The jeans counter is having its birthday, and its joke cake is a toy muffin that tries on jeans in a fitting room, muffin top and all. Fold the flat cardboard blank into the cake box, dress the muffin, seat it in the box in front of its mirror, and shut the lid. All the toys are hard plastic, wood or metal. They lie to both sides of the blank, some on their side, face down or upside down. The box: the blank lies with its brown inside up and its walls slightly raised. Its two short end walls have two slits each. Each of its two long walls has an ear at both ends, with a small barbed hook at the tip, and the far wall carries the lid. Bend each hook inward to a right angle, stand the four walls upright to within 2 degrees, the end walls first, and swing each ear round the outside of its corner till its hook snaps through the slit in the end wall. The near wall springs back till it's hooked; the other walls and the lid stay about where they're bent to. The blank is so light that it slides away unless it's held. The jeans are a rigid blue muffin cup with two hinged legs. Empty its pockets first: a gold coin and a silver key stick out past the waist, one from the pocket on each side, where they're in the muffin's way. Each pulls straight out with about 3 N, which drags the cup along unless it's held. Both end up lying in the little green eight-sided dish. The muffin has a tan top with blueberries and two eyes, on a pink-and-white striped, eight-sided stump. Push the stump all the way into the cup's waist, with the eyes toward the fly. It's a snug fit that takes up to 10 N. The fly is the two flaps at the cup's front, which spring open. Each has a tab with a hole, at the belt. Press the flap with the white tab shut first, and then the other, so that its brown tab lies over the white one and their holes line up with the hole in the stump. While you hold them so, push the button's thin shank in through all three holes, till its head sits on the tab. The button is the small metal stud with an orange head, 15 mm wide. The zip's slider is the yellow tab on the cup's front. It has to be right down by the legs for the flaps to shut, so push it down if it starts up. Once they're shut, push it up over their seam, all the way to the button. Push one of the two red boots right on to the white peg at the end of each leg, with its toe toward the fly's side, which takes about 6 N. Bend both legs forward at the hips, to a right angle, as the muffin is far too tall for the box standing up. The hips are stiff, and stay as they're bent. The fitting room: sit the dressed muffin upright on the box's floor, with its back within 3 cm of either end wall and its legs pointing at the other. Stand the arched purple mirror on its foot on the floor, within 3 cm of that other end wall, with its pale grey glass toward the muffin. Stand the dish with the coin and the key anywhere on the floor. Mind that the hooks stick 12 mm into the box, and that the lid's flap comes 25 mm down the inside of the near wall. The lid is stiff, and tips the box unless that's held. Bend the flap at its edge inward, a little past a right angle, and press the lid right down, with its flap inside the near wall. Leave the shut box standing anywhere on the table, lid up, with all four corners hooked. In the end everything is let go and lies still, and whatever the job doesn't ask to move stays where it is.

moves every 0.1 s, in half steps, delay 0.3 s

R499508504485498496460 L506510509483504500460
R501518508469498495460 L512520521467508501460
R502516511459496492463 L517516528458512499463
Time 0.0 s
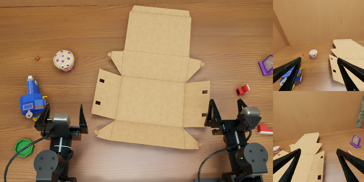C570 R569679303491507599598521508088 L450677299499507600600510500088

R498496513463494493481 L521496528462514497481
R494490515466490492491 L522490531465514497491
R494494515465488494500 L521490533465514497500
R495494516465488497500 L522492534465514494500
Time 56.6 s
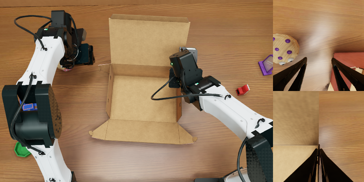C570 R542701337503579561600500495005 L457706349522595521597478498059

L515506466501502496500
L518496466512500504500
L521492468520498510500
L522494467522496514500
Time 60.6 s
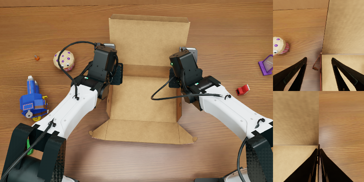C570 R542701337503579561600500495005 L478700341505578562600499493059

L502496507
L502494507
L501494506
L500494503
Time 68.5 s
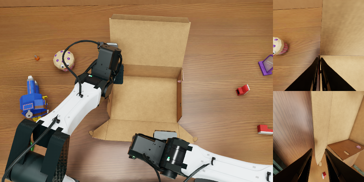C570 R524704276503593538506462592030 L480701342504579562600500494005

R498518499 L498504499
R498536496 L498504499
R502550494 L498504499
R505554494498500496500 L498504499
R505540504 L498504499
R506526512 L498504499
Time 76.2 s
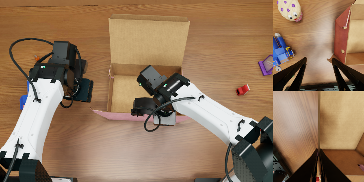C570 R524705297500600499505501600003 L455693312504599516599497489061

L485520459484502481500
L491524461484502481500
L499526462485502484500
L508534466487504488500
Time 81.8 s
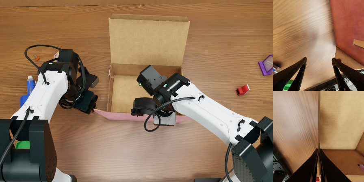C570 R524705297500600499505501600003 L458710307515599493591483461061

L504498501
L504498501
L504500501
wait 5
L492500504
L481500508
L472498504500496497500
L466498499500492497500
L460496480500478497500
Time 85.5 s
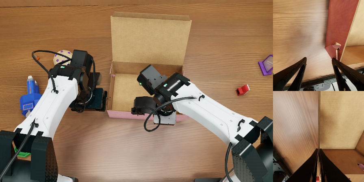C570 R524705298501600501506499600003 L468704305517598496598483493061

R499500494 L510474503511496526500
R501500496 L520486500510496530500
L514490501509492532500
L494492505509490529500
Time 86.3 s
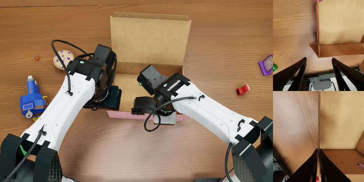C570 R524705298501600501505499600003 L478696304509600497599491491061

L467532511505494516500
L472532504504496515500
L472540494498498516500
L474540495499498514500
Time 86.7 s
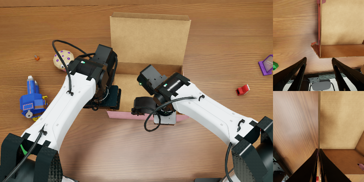C570 R524705298501600501505499600003 L478696305507600499599493493061

L475540496498498513500
L475532494498498513500
L481524496499498512500
L486518495500498513500
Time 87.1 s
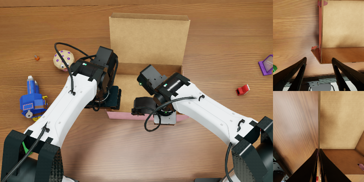C570 R524705298501600500504500600003 L477700306506600500600494493061

L486518495500498513500
L489518494500498513500
L490516497500496513500
L487516498500496513500
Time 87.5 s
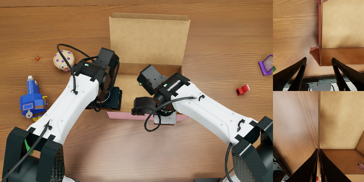C570 R524705298501600500504500600003 L478702305506600499600494493061

L483514500502496511500
L479510502502498511500
L479510502502498511500
L479510502503498512500
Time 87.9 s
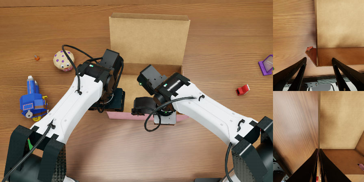C570 R524705298501600500504500600003 L480702305505600498600495493061

L479510502503498512500
L480510500503498510500
L485508496500500507500
L490506497
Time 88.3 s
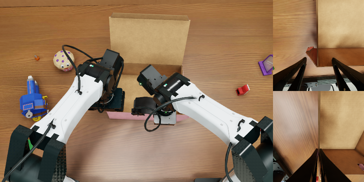C570 R524705298501600500504500600003 L479702305504600499600496494061

L496502499
hold
hold
hold
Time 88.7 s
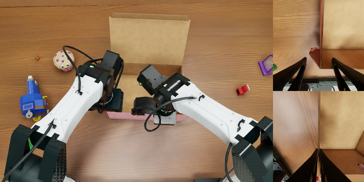C570 R524705298501600500504500600003 L478703305500600499600500494061

hold
L504500505500500500495
L506500509500500500495
L508500513500498500490
L508496513501498498490
L508492513504498498490
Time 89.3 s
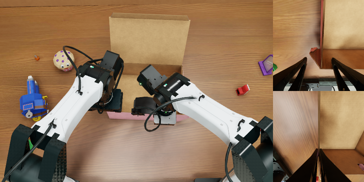C570 R524705298501600500504500600003 L477704305500600499600500494058

L508488513504498498490
L508488513504498498490
L508488513504498498490
L508488513504498498490
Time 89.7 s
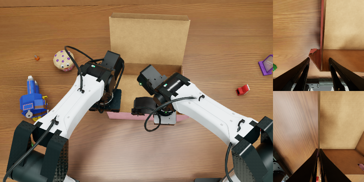C570 R524705298500600500504500600003 L477705305499600497600501494043

L507490510504500498490
L507490508502500497490
L506492505501500496490
L506494502501500496490
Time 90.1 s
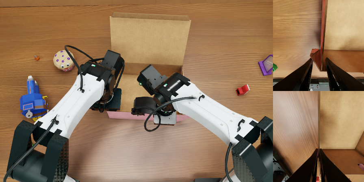C570 R524705298500600500505500600003 L477705306499600498600501495028

L504498501500500497491
L504500498500500497493
L504500498500500497494
L501500498500500500495
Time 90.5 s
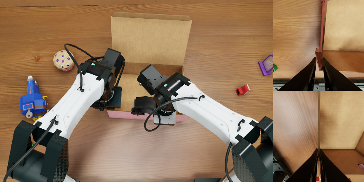C570 R524705298500600500506500600003 L478704307499600500600501495013

L497500498499500502495
L497500500502500501495
hold
L497500498499498502505
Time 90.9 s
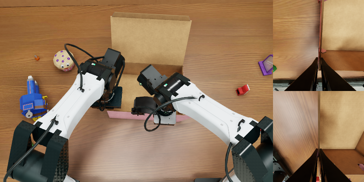C570 R524705298500600500506500600003 L478704307500600499600500494005

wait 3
R500500500500498500540
R500500500500498500540
R501496508504498498540
R505494514508500496521
R504494515508500496510
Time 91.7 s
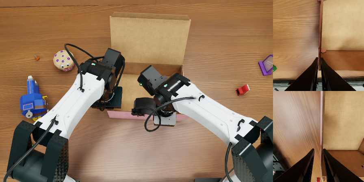C570 R524706297499600497506503600031 L479704307501600499600499495005

R505494514508500496500
R505494514508500496500
R503494512505500496500
R503472510
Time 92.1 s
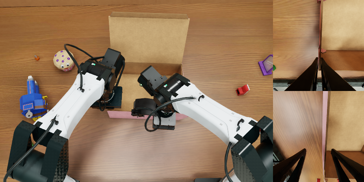C570 R524706296498600497505503600061 L479704307501600499600499496005

R498450509
R493432510
R490426510506500505500
R490444510508500506500
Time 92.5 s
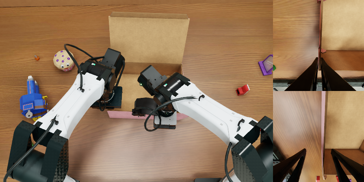C570 R525704297502600498505502600061 L479704307501600499600499496005

R492462507508500506500
R516476502505518506500
R540478497501534508500
R556480492500548510500
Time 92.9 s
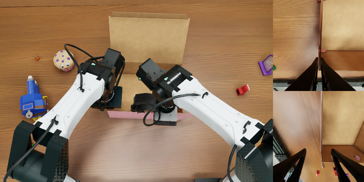C570 R524697298502600497505503600061 L479704307501600499600499496005

R564488488497556508500
R559494481496556509500
R553496479493558510500
R551494478493558512500
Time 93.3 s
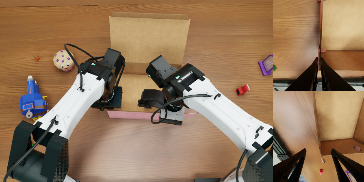C570 R531694298501600499519501598061 L479704307501600499600499495005

R547494480493558512500
R548496479493558512500
R546496479493558512500
R544496478493560512500
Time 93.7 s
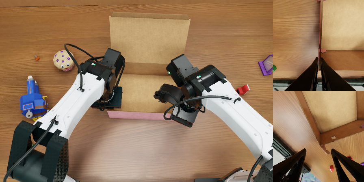C570 R541694297498600498546503589061 L479704307500600499600499495005

R543496479493558512500
R541498478493558512500
R540498480492558511500
R538498479493558512500
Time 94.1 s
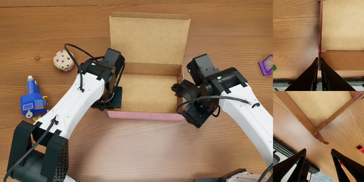C570 R550694296495600498569505572061 L479704307500600499600499495005

R537498480493558512500
R537498480493558512500
R534498481493558512500
R533500482495558514500
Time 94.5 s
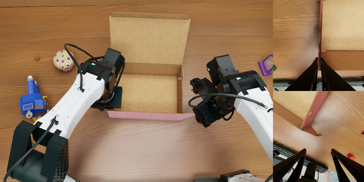C570 R559694295491600497587509549061 L479704307500600499600499495005

R532498481495558514500
R525506484495554514500
R519516484496550512500
R505514486497534510500
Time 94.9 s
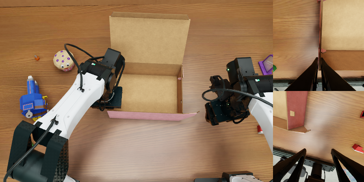C570 R567694293488599498597512521061 L479704307500600499600499495005

R494516491500522510500
R488516496501512508500
R486518495501508508500
R486518495500506507500
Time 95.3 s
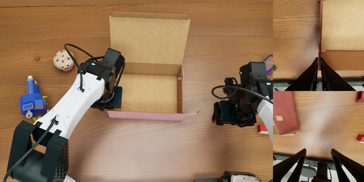C570 R571696291485599498599515500061 L479704307500600499600499495005

R485520494500506507500
R486520492500506507500
R486520492500504507500
R486514492500504507500
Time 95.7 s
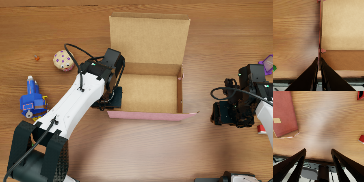C570 R571698292485599500599515497061 L479704307500600499600499495005

R486508495500504507500
R486506495498502506500
R486504495500502507500
R486504495500502507500
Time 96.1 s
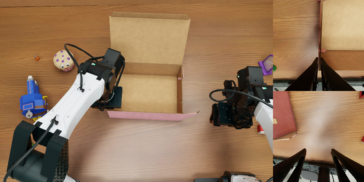C570 R571701292485599500599515496061 L479704307500600499600499495005

R486504495498502506500
R489502494
R492502497
R495502496
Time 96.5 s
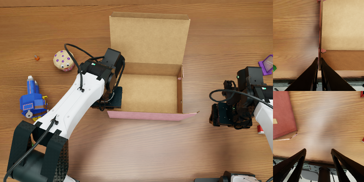C570 R571701291484599500599516496061 L479704307500600499600499495005

hold
hold
hold
hold
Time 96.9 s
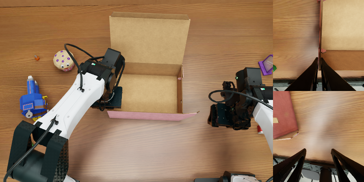C570 R569701291482598499598518495061 L479704307500600499600499495005

R497514508
R492530514503498500500
R486542515
R486550509493498500500
R492536504493500500500
R497520498493500500500
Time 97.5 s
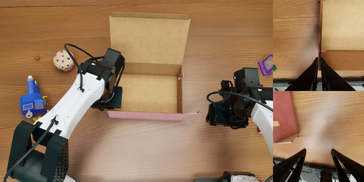C570 R568704293482598503598518496061 L479704307500600499600499495005

R496508502496496499500
R493506510497492500500
R491504516498488499500
R490500523500486500500
